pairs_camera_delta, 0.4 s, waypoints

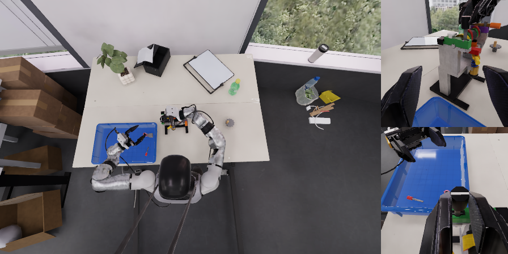R -147 -40 878, -92 18 36, -7 -95 30, 15. L -264 22 886, 74 -62 26, 67 72 -20, 60. Camera 1053, 1 -30 -95

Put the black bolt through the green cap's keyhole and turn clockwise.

R: position x=+0 y=+3 z=+10 rotation rx=+0.0 ry=+0.1 rz=+0.1 grip=-15 | L: position x=+0 y=+0 z=+0 rotation rx=+0.0 ry=-0.1 rz=+0.1 grip=+1
